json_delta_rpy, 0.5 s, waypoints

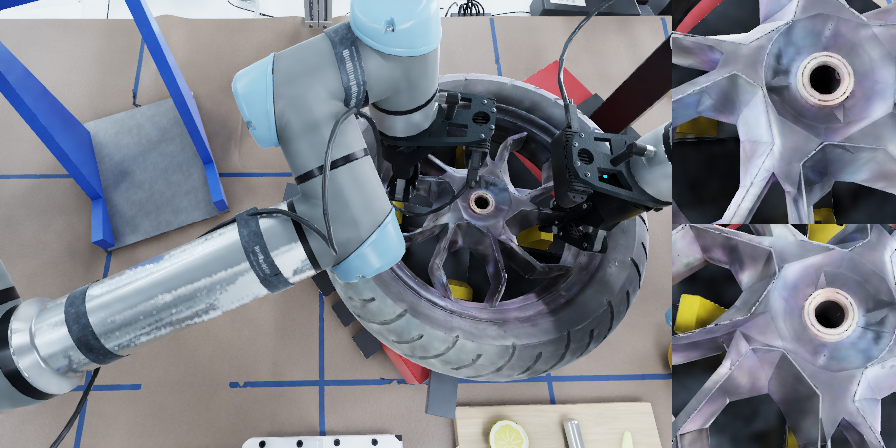R 412 -332 219, 3 19 -98, 99 -13 0, 15. L 477 -140 210, -8 -19 -98, -97 26 3, 15. Camera 211 -19 794, 33 -2 -94, -3 -100 1

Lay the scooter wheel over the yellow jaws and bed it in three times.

{"right": {"position": {"x": -39.4, "y": 7.1, "z": 2.5}, "rotation": {"roll": 0.8, "pitch": 0.1, "yaw": 1.0}, "grip": 0.00}, "left": {"position": {"x": 37.7, "y": -3.4, "z": 8.5}, "rotation": {"roll": -0.1, "pitch": -1.1, "yaw": 0.5}, "grip": 0.00}}
